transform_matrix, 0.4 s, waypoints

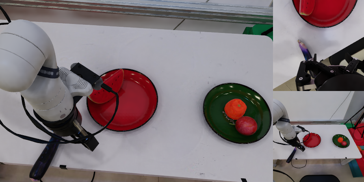R 282 92 121, 5 -1 -100, -1 -100 1, 88. Camera 178 -181 801, 41 29 -87, 58 -82 0
matrix: 0.999 -0.013 0.046 0.282 -0.013 -1.000 -0.013 0.092 0.047 0.012 -0.999 0.121; gripper: 0.088

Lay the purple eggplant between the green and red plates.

matrix: 0.962 0.271 0.031 0.168 0.270 -0.963 0.011 0.164 0.033 -0.002 -0.999 0.098; gripper: 0.089
